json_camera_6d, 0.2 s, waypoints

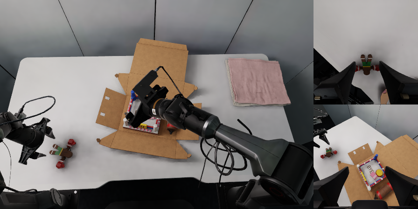R -62 -1 718, -53 -9 85, 64 -69 33, 99. L -411 152 791, 8 43 90, 30 -87 39, 63. Camera 859, 3 -41 -91
{"right": {"position": [-0.062, -0.001, 0.718], "rotation": [-0.558, -0.717, -0.419, 0.642, -0.692, 0.329], "gripper": 0.099}, "left": {"position": [-0.411, 0.152, 0.791], "rotation": [-0.951, -0.235, 0.199, 0.297, -0.874, 0.386], "gripper": 0.063}}

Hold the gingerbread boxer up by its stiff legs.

{"right": {"position": [-0.066, -0.007, 0.717], "rotation": [-0.542, -0.711, -0.449, 0.637, -0.695, 0.332], "gripper": 0.100}, "left": {"position": [-0.411, 0.152, 0.790], "rotation": [-0.952, -0.235, 0.198, 0.296, -0.874, 0.385], "gripper": 0.064}}
